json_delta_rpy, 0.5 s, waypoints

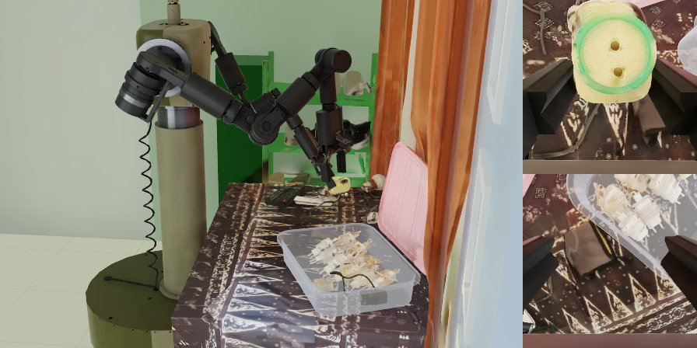R 556 -223 236, 11 -5 -99, -52 -85 -2, 76. L 563 -20 137, 56 -28 -78, -17 -96 22, 52. Base. Camera 492 -1930 864, -8 94 -34, 100 9 0

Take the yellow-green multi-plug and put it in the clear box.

{"right": {"position": {"x": 13.3, "y": 104.0, "z": 8.4}, "rotation": {"roll": 0.4, "pitch": 3.2, "yaw": -13.1}, "grip": 1.00}, "left": {"position": {"x": -20.0, "y": -56.6, "z": 14.2}, "rotation": {"roll": 1.0, "pitch": -12.3, "yaw": -31.3}, "grip": 0.53}, "base": {"forward": 0.0, "left": 0.1, "turn_left": 0.1}}
